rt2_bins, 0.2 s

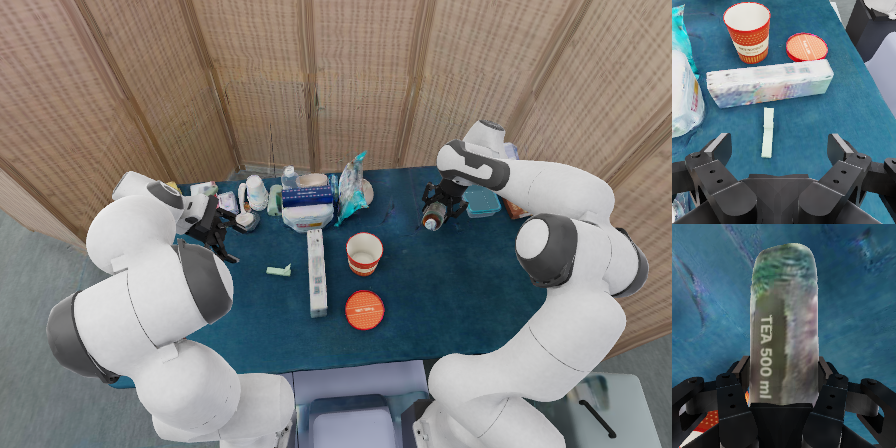R 589 -257 126, -23 27 -93, -49 -86 -14, 54. L 418 314 214, -5 -67 -74, -100 8 0, 85. Camera -97 38 1141, 54 1 -84, 2 -100 0

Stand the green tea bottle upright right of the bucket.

0 116 131 132 142 153 121 213 128 128 128 128 128 128 0
